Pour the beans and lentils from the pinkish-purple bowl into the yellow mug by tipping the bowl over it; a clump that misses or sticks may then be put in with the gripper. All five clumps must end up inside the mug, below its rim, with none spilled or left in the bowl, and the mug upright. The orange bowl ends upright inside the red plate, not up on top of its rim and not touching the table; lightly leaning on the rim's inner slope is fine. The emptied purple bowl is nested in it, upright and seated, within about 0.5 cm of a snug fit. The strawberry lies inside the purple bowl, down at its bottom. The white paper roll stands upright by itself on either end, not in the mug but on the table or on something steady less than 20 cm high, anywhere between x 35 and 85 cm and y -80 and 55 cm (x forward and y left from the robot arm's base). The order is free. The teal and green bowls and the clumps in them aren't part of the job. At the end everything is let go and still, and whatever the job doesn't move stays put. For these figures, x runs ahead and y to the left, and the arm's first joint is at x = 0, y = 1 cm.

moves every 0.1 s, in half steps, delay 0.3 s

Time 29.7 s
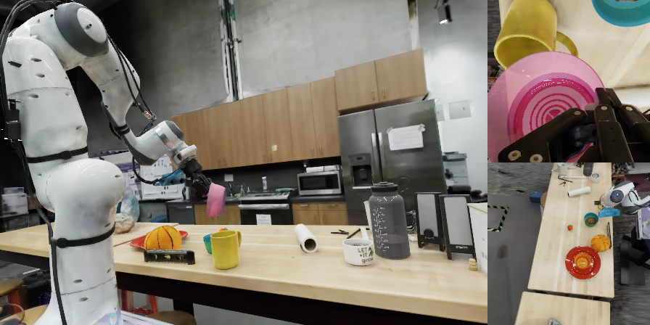C497 R472519478553583483529501596003e405413386

R379506650509522573497
R377504650511522570497
R375500649514520567497
R372496649515520565497
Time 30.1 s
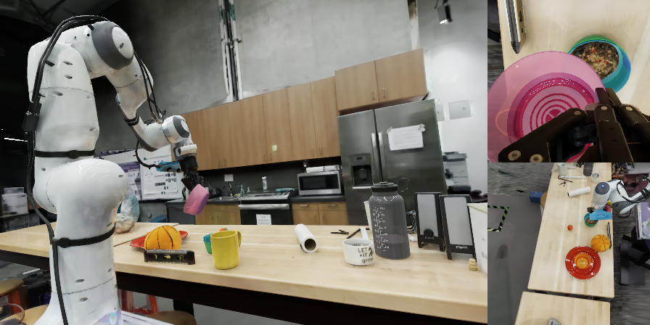C497 R454518497521596483538508592003e414414398

R370494648516520563497
R370494648517520562497
R371498651521522560497
R373504655524524559497
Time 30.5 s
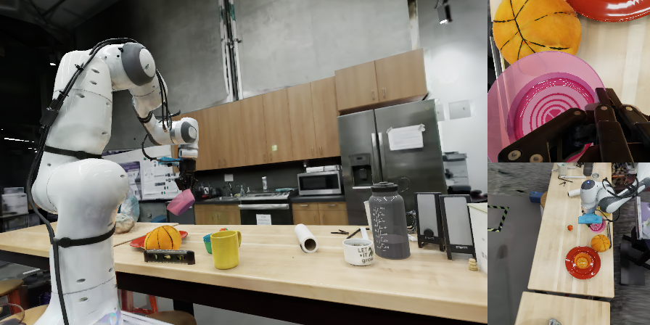C497 R433519521484598492546515587003e423420412

R379530650527526562497
R387552643529526563497
R415584614528522553497
R441606585524518542497
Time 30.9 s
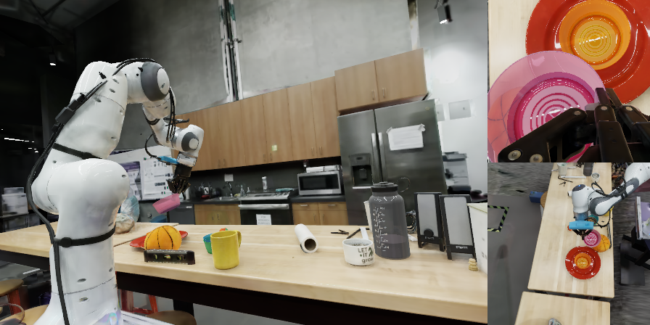C497 R417520538459591502550520585003e427425422

R467600555517512527497
R485586534510508517497
R495544521507506510497
R499508519507504507497
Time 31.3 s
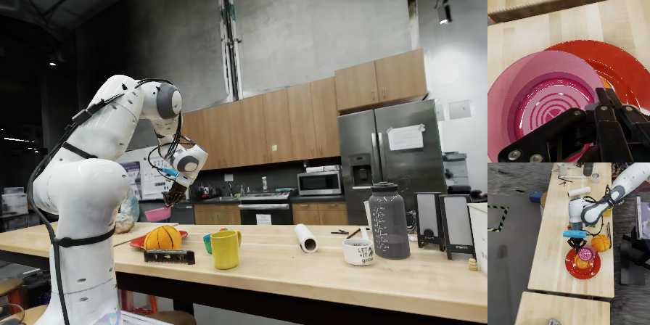C497 R402531555438576519553523581003e432434433

R498484516506504505497
R499476514506504505497
R499478512506504505497
R499480509505504504497
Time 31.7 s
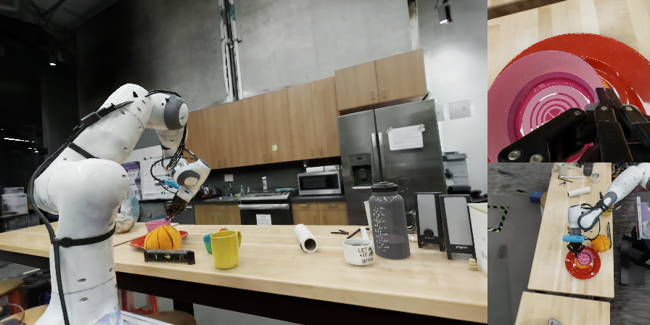C497 R400545557434572521553525581003e436441439

R501486506
R502490501
R501494498
R500496497
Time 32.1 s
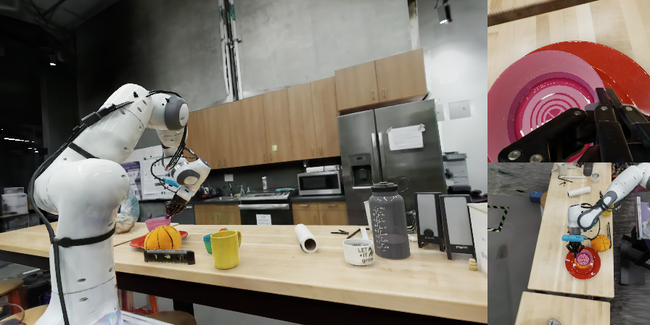C497 R400543559434571523554524581003e436441439

R499498494
R499500494
R499500494
R499502494
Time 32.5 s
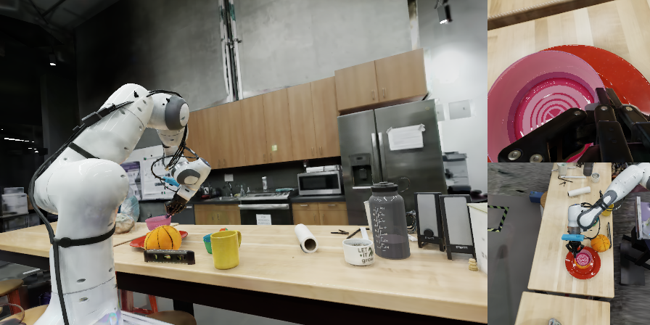C497 R400542559433570525554523581003e437441438

R499502494
R499504494
R501502496
hold
hold
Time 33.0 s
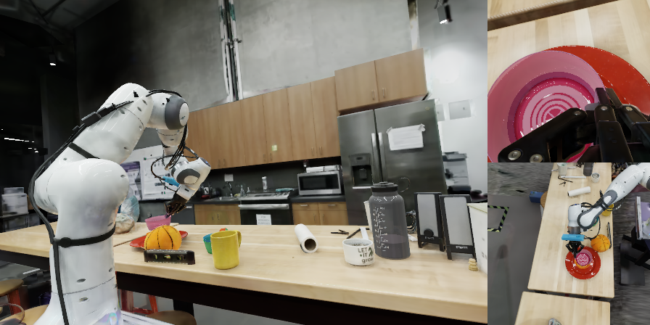C497 R400542559433570524554523581003e436441438

hold
hold
hold
R501518506496500502497
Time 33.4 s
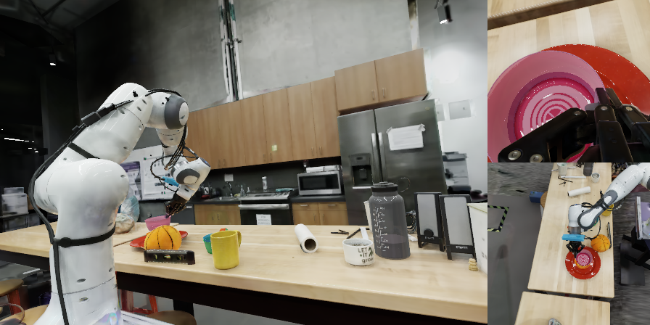C497 R400542559434571524554523581003e436440438

R499532509495500504497
R499546512495500504497
R495558514495500504497
R495560516
R495558521
R495542524
R497528525
